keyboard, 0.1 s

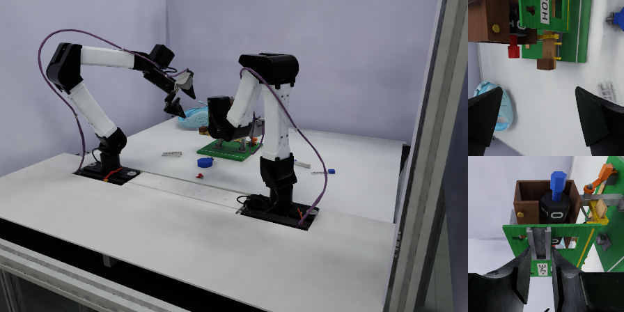R -2 348 1285, 44 6 90, 1 100 -7, 24. L -165 321 1364, 79 60 13, -33 59 -73, 89. Camera 513, 0 36 93, 100 0 0

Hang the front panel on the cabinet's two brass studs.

R> a1 f2 w1 x16
